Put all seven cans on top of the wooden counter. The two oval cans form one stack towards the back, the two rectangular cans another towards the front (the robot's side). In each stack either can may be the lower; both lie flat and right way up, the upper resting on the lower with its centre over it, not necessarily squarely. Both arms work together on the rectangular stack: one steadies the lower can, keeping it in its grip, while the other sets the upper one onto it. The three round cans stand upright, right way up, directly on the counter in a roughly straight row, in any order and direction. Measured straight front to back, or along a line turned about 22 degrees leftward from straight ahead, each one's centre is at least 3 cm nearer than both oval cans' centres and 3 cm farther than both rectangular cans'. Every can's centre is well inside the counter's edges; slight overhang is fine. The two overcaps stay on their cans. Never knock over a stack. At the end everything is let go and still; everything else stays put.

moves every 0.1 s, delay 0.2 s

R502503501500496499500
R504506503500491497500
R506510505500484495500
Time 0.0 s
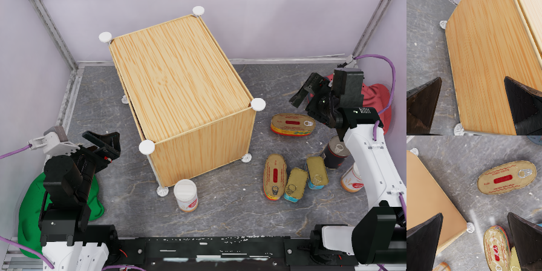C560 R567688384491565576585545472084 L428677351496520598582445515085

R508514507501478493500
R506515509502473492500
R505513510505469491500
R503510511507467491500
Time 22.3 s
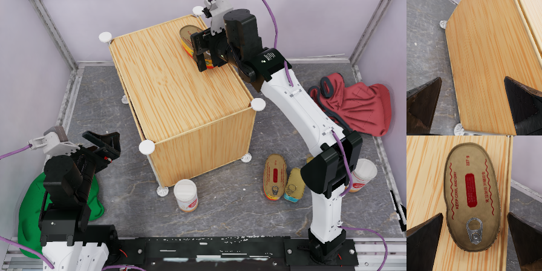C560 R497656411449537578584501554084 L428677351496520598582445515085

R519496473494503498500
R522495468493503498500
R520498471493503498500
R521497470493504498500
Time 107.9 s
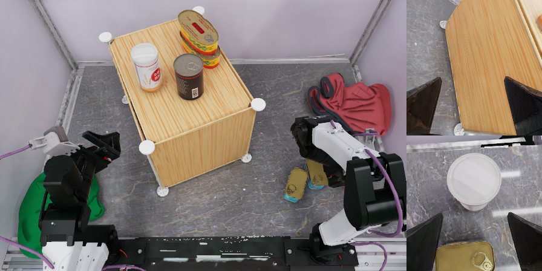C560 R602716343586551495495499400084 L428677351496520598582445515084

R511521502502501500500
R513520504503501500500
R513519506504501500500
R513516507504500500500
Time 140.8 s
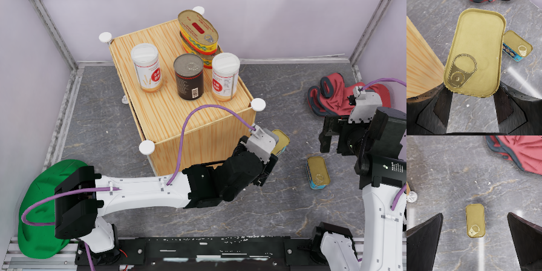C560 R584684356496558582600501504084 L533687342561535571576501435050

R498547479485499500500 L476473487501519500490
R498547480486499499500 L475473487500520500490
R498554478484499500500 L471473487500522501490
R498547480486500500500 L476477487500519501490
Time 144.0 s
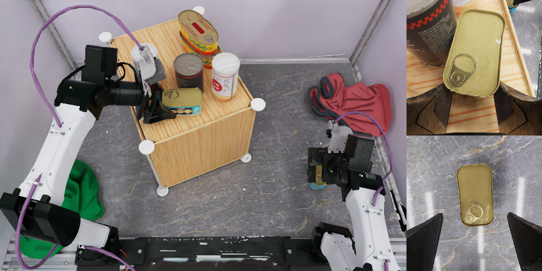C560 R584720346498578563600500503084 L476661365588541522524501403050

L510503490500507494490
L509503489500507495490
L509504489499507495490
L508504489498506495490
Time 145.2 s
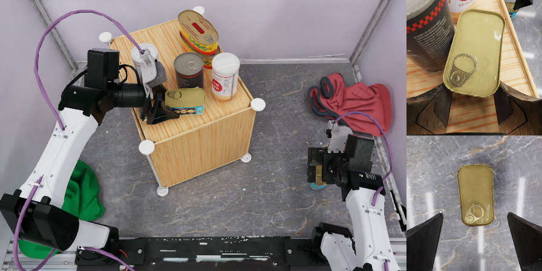C560 R583720346498578563600501503084 L478661365591536522522504403050

L501503494497502500490
L499503496
L499503498
L498503499
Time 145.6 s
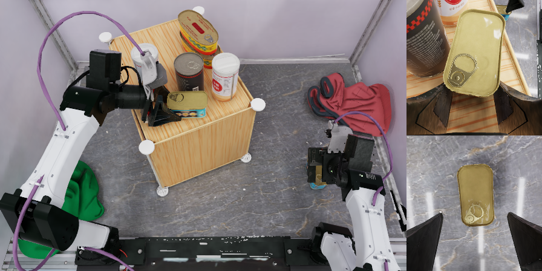C560 R583720346498578563600501503084 L479662363592534518518502402050

L498503499
L498503500
L498503500
L499503500
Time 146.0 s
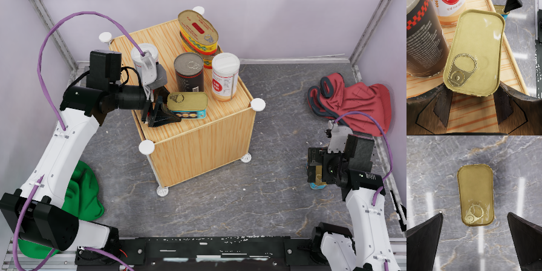C560 R583720346498578563600501503084 L479662363592534517517501402050

L499502501
L499502501
L499502501
L499502501
L499502501
L499502501
L499502501
L499501501
R501503501500497500500 L498499501
R503507502500493500500 L498497500
R503513503500494500500 L497497499500501501490
R503518504500495500500 L497497499
R500522505500497500500 L497497500501502500490
R500521507 L497497501
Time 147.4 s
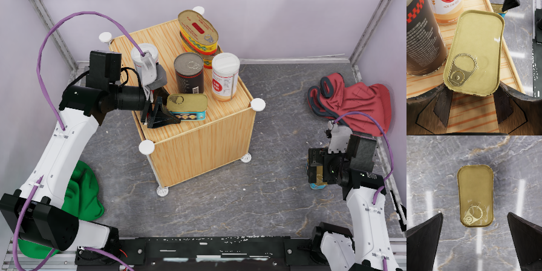C560 R584721346495578562600501506084 L479662361592536516517499401050

R501518509503499499500 L497497502501503499490
R501515511504499499500 L498497501501503498490
R501513511504499499500 L498497501501503498490
R501513511504499499500 L498497501501503498490
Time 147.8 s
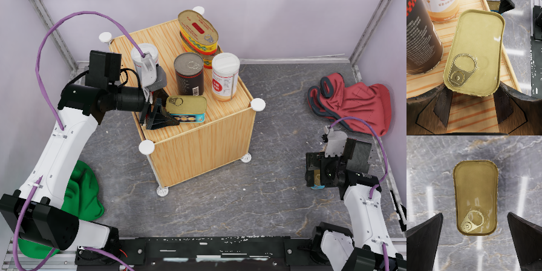C560 R584729346494580560600502507084 L478662360592537514515499401050

R500512509503499499500 L498498501501503498490
R500511508503499499500 L498499501501503498490
R500509508503500499500 L498499502502502498490
R501508507503500499500 L498500503
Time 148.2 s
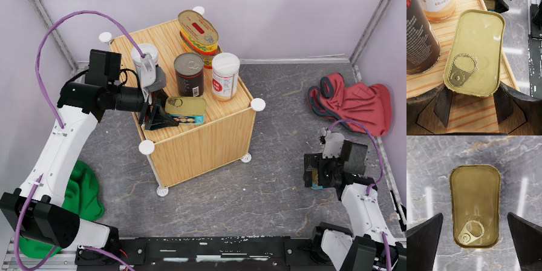C560 R584733348493580560600502508084 L478662360592537512513499401050

R501507506 L498500503
R501507506 L498500503
R501506505 L498500504
R501506504 L498500504
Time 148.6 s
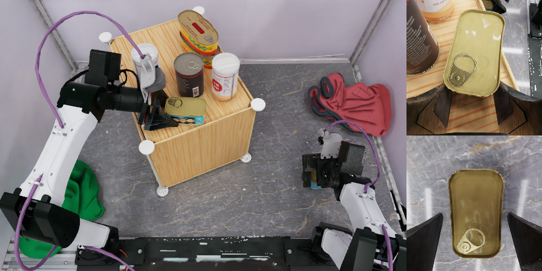C560 R584736349493579561600502509084 L478662359592537511512500401050

R501505503 L499500504
R501504503 L499500504
R500503502501501499460 L500500504
R500502501501501499460 L500500504
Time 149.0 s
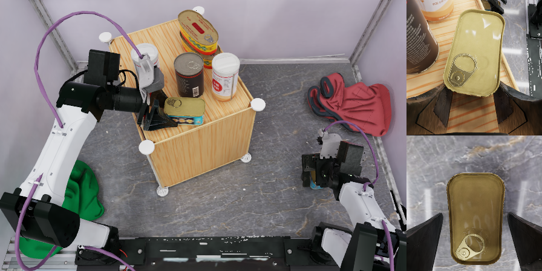C560 R584737350493578562600501509084 L478662359593536510512499401050

R501502500501501500462 L500500504
R502502500501502500483 L500500504
R502503500500502500483 L500500504
R502502499500501500483 L500500504
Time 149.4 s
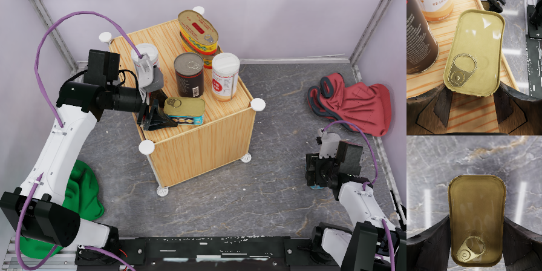C560 R583737350493578562599501510054 L478662359593536510511499401050

R501495498499498500490 L500500504
R501486497499495499490 L500500503
R499487497499488499490 L500500503
R499488498499482500490 L500500502
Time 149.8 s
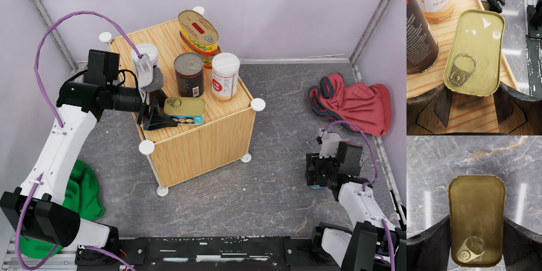C560 R583737351493577563600501510054 L478662359593535510511499401050

R498489502500477500490
R496490505501474500490
R494490505502474500490
R493489504503474501490
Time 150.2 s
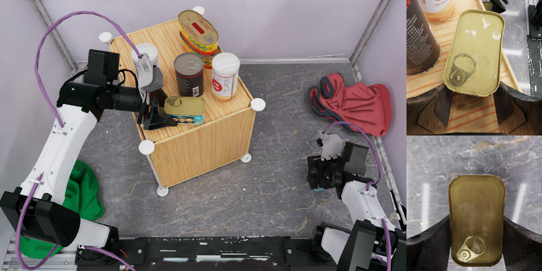C560 R584737349487579560598501520054 L478662360593535510511500401050

R492488503502475502490
R492487503502476502490
R493486503502478502490
R493486503503480502490
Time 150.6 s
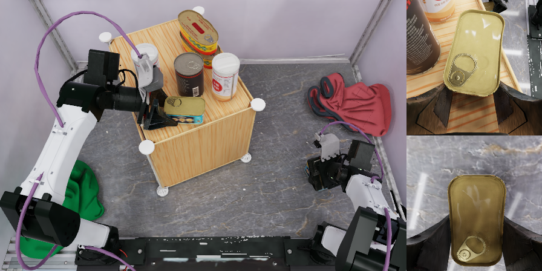C560 R584737349476579556592501539054 L478662360593535510511500401050

R493488504503482502490
R493489505503484503490
R494493506503486503490
R494498505503488503490
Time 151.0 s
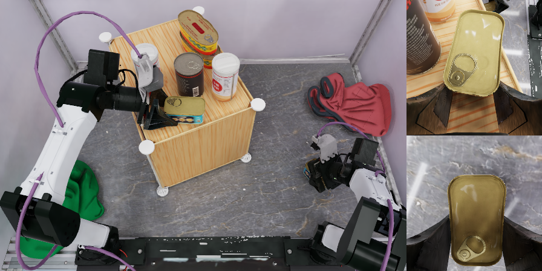C560 R584737348468580551585501552054 L478662360593535511511500401050

R495500504503491503490
R496502503502493502490
R497502501501495502522
R498502500500496501522
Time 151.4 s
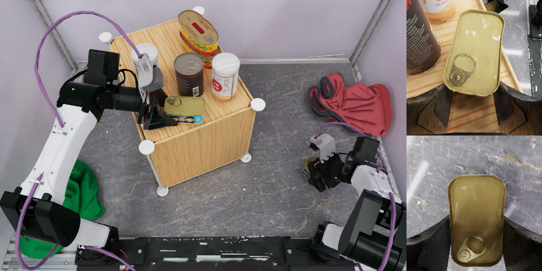C560 R583737349463578550581501559054 L478662360593535511511500401050

R498502498499497501519
R498499499
R498498499
R498499499
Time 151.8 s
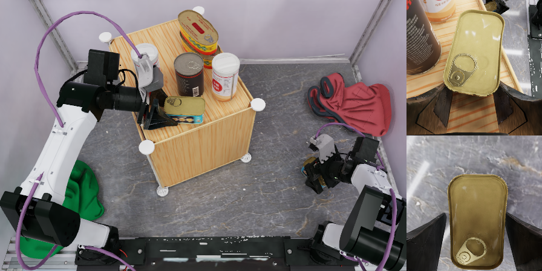C560 R582738350461578549580501560075 L478662360593535511511500401050

R498499499
R498496499503499504500
R498494499507499507500
R497492499512499511500
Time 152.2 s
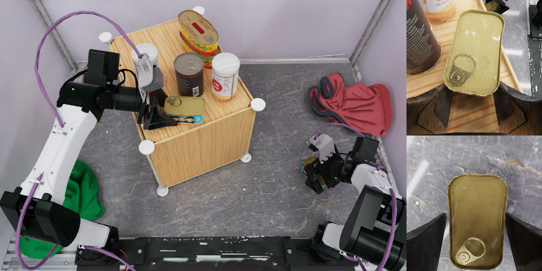C560 R583738350461578549579501561075 L478662360593535511511500401050

R495491499516498514500
R493491501519497515500
R493490505521497514500
R492491507521496513500
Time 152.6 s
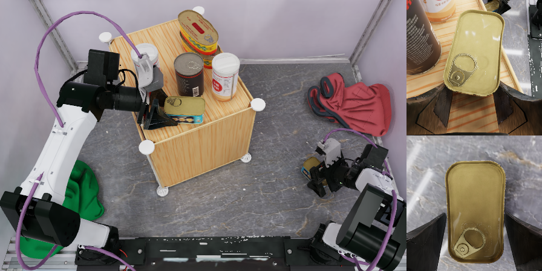C560 R584738348456571555581504559075 L478662360593535511511500401050

R491494507519496512500
R492495506517496510500
R493495506515496508500
R494495505512497506500
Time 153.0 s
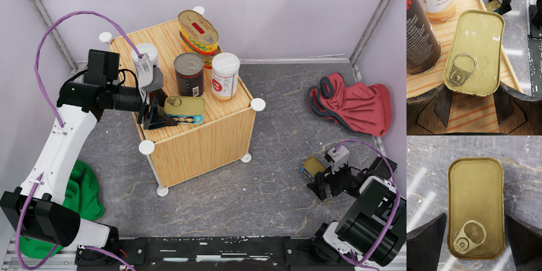C560 R584738348449556565580504559075 L478662360593535511511500401050

R494495504509497506500
R494496502507498504461
R494495502505498504461
R495495501504499503472
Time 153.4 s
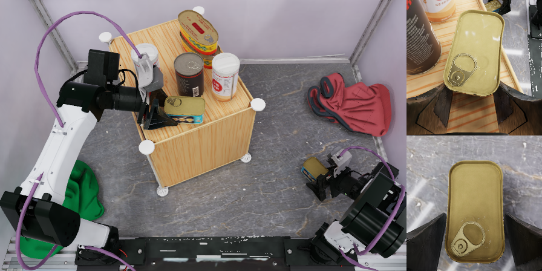C560 R583738349446548569579502561069 L478662360593535511511500401050

R495496501503499503483
R495496501503499503483
R496496501503499503483
R497490501502499502490
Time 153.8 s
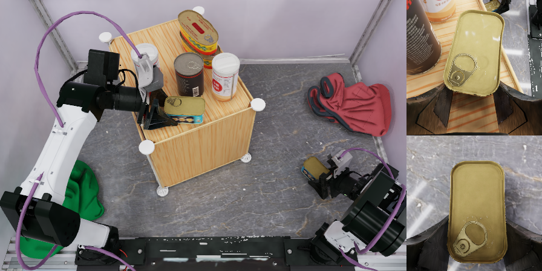C560 R583738349445546570579502561053 L478662360593535511511500401050

R499485501
R500477501
R502472502
R504469504
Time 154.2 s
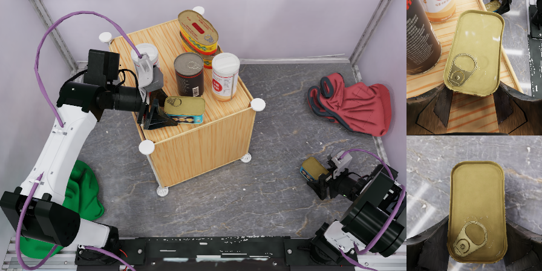C560 R581737348444545569579503562053 L478662360593535511511500401050

R505474505
R504478504
R503480503
R504479503
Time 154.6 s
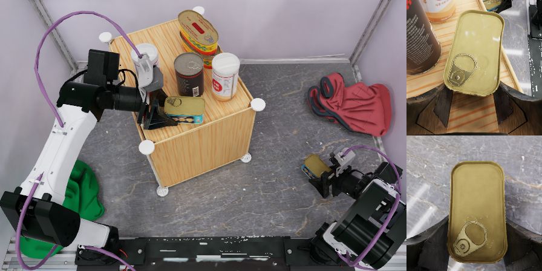C560 R581731348444544570578502562053 L478662360593535511511500401050

R505478504
R505478504
R505479504
R504481505
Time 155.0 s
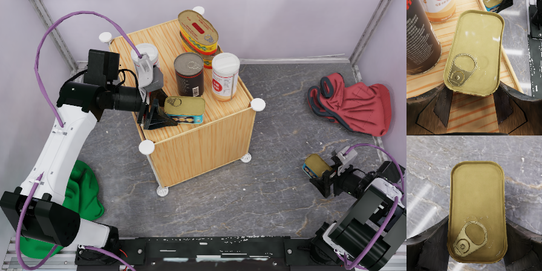C560 R581729348443545569578504562053 L478662360593535511511500401050

R505483505
R504486505
R504487506503500499490
R505487506503500498490
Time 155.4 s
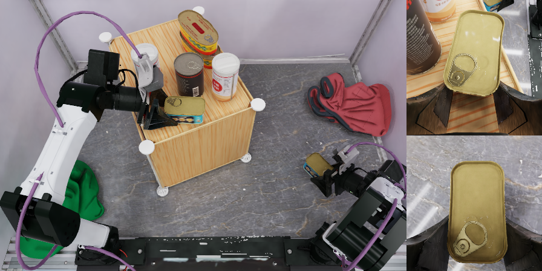C560 R582727347443545569578504562053 L478662360593535511511500401050

R505487506503500498490
R504488506503500499490
R503492504
R500497501
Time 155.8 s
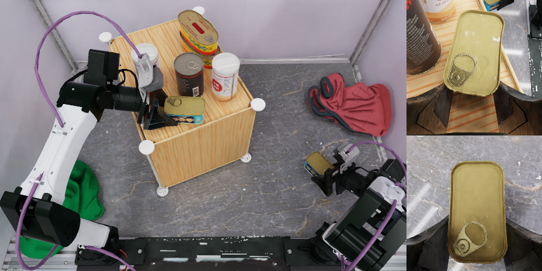C560 R582725348443544570578503562053 L478662360593535511511500401050

hold
hold
hold
hold
